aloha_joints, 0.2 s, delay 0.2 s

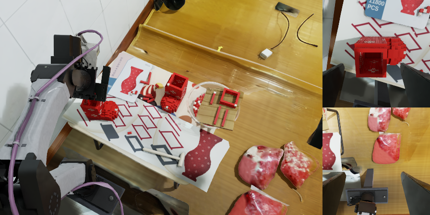R joints -12 85 111 -86 -5 -9, 277 -279 312, 50 -2 -86, -3 -100 0, 87. L joints 26 66 51 -45 3 8, 234 338 123, 48 17 -86, 30 -95 -2, 87. Camera -20 -21 800, 41 18 -89, 44 -90 1
[0.453, 1.159, 0.895, -0.784, 0.057, 0.132, 1.00, -0.212, 1.482, 1.939, -1.507, -0.089, -0.160, 1.00]

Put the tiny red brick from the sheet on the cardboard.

[0.313, 1.369, 1.134, -0.852, 0.016, -0.183, 1.00, -0.212, 1.482, 1.939, -1.507, -0.089, -0.160, 1.00]
